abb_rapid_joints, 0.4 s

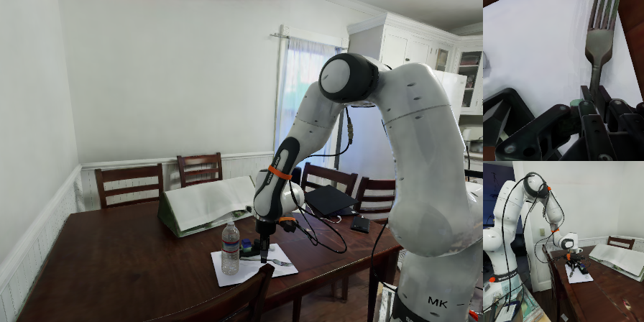R joints -27 24 8 -139 -6 163 -41, 455 -146 45, -1 1 -100, -46 89 1, 12. Camera 89 553 589, 55 -81 -21, -82 -57 2
MoveAbsJ [-26.8,23.8,7.7,-139.2,-5.9,163.3,-41.0], vmax, fine, tool0;
g_MoveTo 11.8;

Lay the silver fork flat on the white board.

MoveAbsJ [-26.5,27.2,7.0,-137.0,-7.4,164.8,-43.0], vmax, fine, tool0;
g_MoveTo 0.1;
